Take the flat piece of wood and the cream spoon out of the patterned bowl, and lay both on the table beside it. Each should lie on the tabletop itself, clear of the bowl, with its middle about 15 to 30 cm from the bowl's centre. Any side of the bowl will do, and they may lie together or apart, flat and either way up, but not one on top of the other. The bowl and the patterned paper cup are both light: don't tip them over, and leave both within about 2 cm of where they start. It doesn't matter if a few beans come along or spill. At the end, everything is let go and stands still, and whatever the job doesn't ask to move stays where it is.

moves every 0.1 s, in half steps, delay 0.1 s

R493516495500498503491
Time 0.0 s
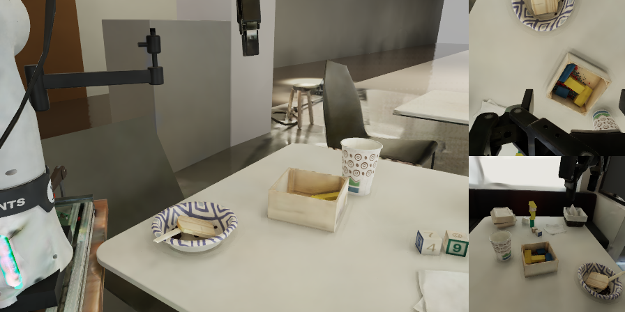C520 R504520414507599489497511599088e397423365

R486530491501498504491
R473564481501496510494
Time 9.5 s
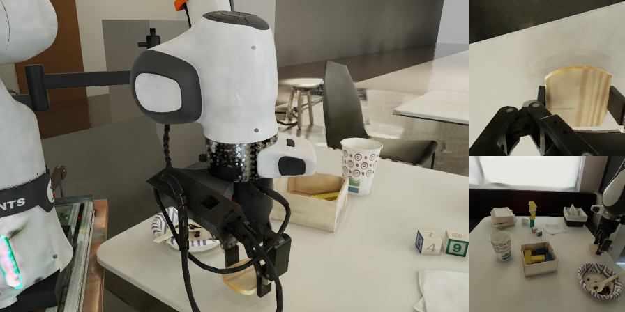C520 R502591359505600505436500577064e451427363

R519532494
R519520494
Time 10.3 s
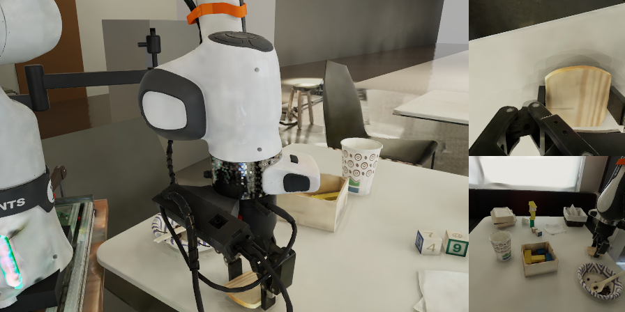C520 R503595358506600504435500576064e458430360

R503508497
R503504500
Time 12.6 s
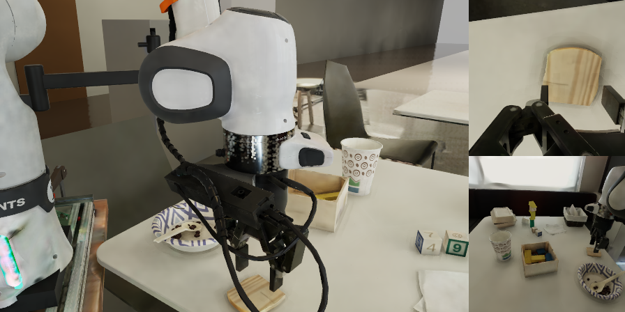C520 R503586364500600499424501565050e445425365

R353452645471458518486e362470513
R363464634471460515500
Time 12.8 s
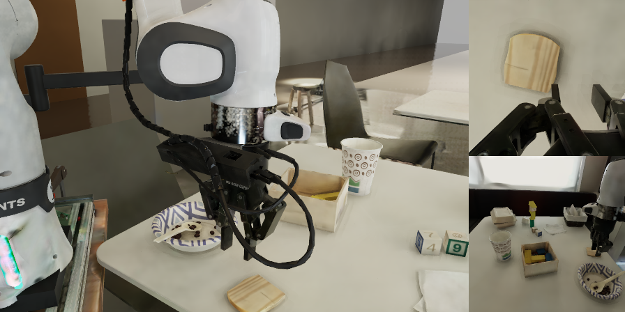C520 R495584373496600494418501558037e438423366

R381472619474462513500
R409480588478470511500
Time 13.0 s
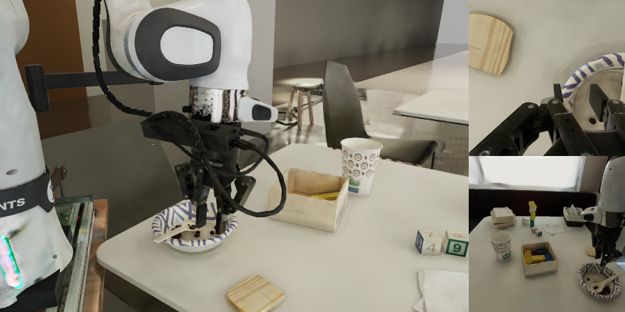C520 R483581387493599485411500546035e429421368

R429486565481478509500
R457490533488490505500
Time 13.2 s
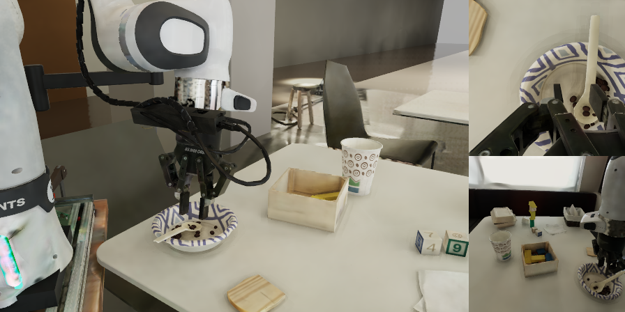C520 R478580392492598481408500540035e427421369

R479492513491496502500
R493492501494502502500
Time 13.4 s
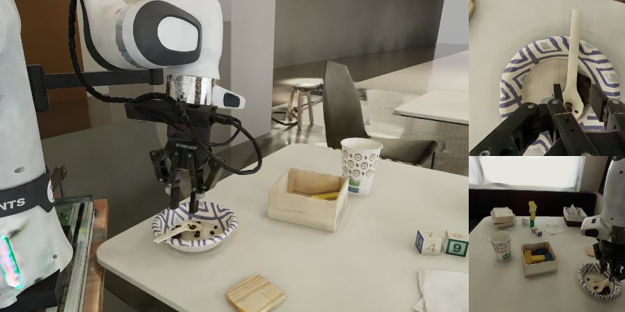C520 R475580395492597479407500536035e426421370

R499492496496504501500
R500492497
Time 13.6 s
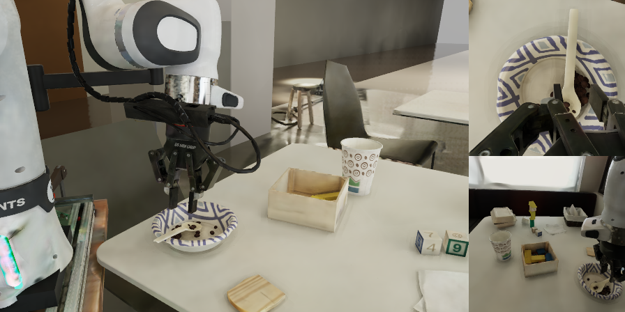C520 R474580396492597479407500536035e426421370

R500492497
R500494497
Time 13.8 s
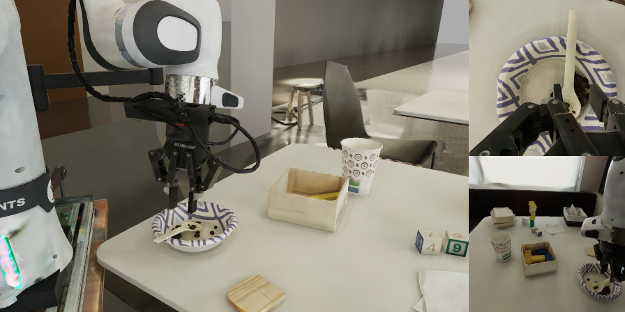C520 R474580395491597478407500536035e425421370

R500496500
hold
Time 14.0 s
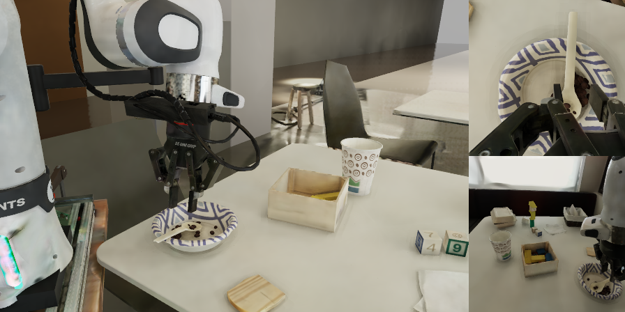C520 R474580395491597477407500537035e425421370

hold
hold
